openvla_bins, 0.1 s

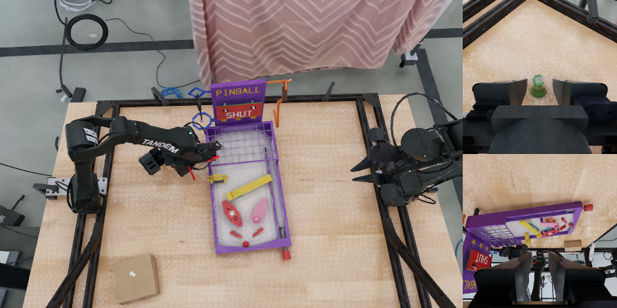R 313 52 832, -70 32 63, 1 90 -44, 21. L -220 -26 1075, -43 -17 88, 77 -59 26, 35. Camera 997, -2 -43 -90

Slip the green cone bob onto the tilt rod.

128 128 128 128 128 128 65 127 128 129 128 128 128 116
